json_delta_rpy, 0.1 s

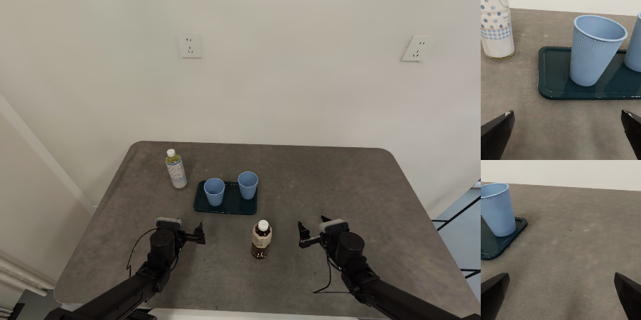R 336 -194 121, 89 32 -33, 31 -95 -8, 89. L 325 235 100, 90 -18 -40, -14 -98 12, 89. Camera -57 40 840, 68 2 -73, 4 -100 0

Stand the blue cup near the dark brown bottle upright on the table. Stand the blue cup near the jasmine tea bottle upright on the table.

{"right": {"position": {"x": 5.7, "y": 4.6, "z": -0.6}, "rotation": {"roll": -0.2, "pitch": 0.3, "yaw": 1.0}}, "left": {"position": {"x": 5.7, "y": -3.0, "z": -1.5}, "rotation": {"roll": 0.4, "pitch": 0.3, "yaw": -0.5}}}
